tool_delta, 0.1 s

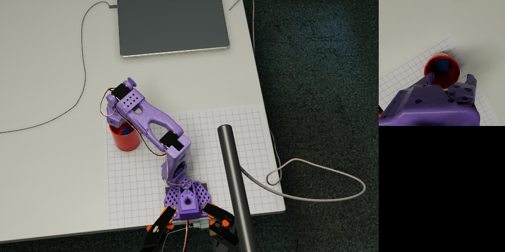R -156 963 493, -13 99 10, 41 -4 91, 52. Camera 1086, 0 90 44, 100 0 0

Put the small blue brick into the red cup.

R496510496500500502501
